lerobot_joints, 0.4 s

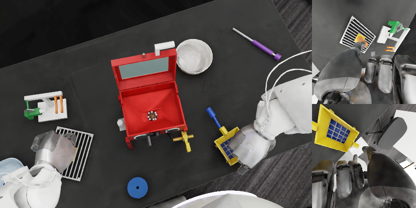R joints 122 -28 -88 112 -127 -43 22, 234 -239 83, -11 -15 -98, 9 -99 15, 28, tips -51 -76 198, -46 -109 197, -24 -75 100, -4 -78 94, 14 -85 84. L joints 126 -50 -75 112 -129 -3 -17, 465 251 115, 45 29 -84, 72 -68 15, 32, tips -47 76 198, -46 117 198, -22 76 100, -2 78 94, 15 87 84. Camera 225 53 964, 29 -11 -95, -37 -93 0
{"right_j1.pos": 122.2, "right_j2.pos": -28.2, "right_j3.pos": -87.6, "right_j4.pos": 111.7, "right_j5.pos": -127.3, "right_j6.pos": -42.7, "right_j7.pos": 21.9, "right_grip.pos": 30, "right_thumb_x.pos": -50.9, "right_thumb_y.pos": -76.0, "right_thumb_z.pos": 198.0, "right_index_x.pos": -45.9, "right_index_y.pos": -108.9, "right_index_z.pos": 197.1, "right_middle_x.pos": -24.3, "right_middle_y.pos": -75.5, "right_middle_z.pos": 99.8, "right_ring_x.pos": -4.3, "right_ring_y.pos": -78.0, "right_ring_z.pos": 93.7, "right_little_x.pos": 14.3, "right_little_y.pos": -85.3, "right_little_z.pos": 84.1, "left_j1.pos": 126.5, "left_j2.pos": -50.3, "left_j3.pos": -74.8, "left_j4.pos": 112.1, "left_j5.pos": -129.4, "left_j6.pos": -3.0, "left_j7.pos": -17.5, "left_grip.pos": 33, "left_thumb_x.pos": -47.2, "left_thumb_y.pos": 76.5, "left_thumb_z.pos": 197.7, "left_index_x.pos": -46.4, "left_index_y.pos": 117.4, "left_index_z.pos": 197.8, "left_middle_x.pos": -22.2, "left_middle_y.pos": 76.1, "left_middle_z.pos": 99.9, "left_ring_x.pos": -2.3, "left_ring_y.pos": 78.2, "left_ring_z.pos": 93.9, "left_little_x.pos": 14.7, "left_little_y.pos": 87.2, "left_little_z.pos": 84.1}

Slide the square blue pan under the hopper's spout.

{"right_j1.pos": 123.7, "right_j2.pos": -28.2, "right_j3.pos": -87.9, "right_j4.pos": 112.5, "right_j5.pos": -126.7, "right_j6.pos": -42.8, "right_j7.pos": 22.5, "right_grip.pos": 32, "right_thumb_x.pos": -50.7, "right_thumb_y.pos": -76.6, "right_thumb_z.pos": 197.8, "right_index_x.pos": -45.7, "right_index_y.pos": -108.5, "right_index_z.pos": 197.0, "right_middle_x.pos": -24.3, "right_middle_y.pos": -75.5, "right_middle_z.pos": 99.8, "right_ring_x.pos": -4.3, "right_ring_y.pos": -77.9, "right_ring_z.pos": 93.7, "right_little_x.pos": 14.3, "right_little_y.pos": -85.3, "right_little_z.pos": 84.0, "left_j1.pos": 126.5, "left_j2.pos": -50.3, "left_j3.pos": -74.8, "left_j4.pos": 112.1, "left_j5.pos": -129.4, "left_j6.pos": -3.0, "left_j7.pos": -17.5, "left_grip.pos": 36, "left_thumb_x.pos": -46.9, "left_thumb_y.pos": 77.0, "left_thumb_z.pos": 197.5, "left_index_x.pos": -46.1, "left_index_y.pos": 116.7, "left_index_z.pos": 197.6, "left_middle_x.pos": -22.2, "left_middle_y.pos": 76.1, "left_middle_z.pos": 99.9, "left_ring_x.pos": -2.3, "left_ring_y.pos": 78.2, "left_ring_z.pos": 93.9, "left_little_x.pos": 14.7, "left_little_y.pos": 87.2, "left_little_z.pos": 84.1}
